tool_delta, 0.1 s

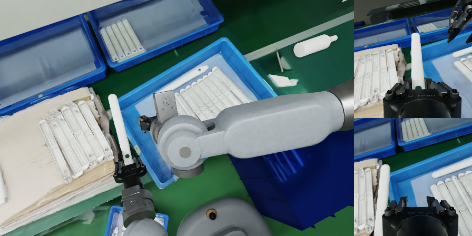R -93 579 201, -33 82 46, 93 21 30, 44. L -175 626 102, -35 53 78, 94 16 31, 27. Camera 760, -1 95 32, 100 1 0

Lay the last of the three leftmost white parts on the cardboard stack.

R486525516500495492501 L497461507501498497473
